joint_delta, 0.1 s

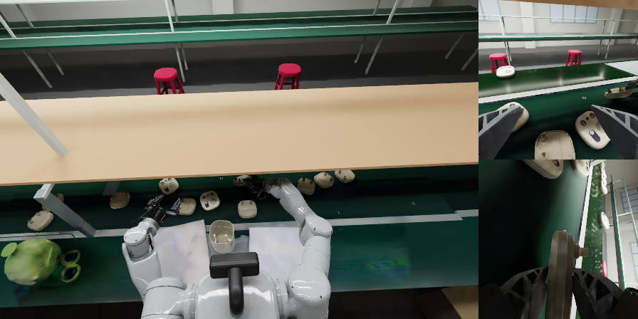R joints -31 -62 18 -48 -13 -32 18, 648 -75 74, 51 71 -48, 51 20 84, 24. L joints 96 -76 -121 -126 -5 49 -45, 458 301 240, 92 -28 -29, -29 -96 2, 79. Camera -105 -14 1142, 66 -2 -75, -5 -100 -2

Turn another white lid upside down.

R507488477514447494464481
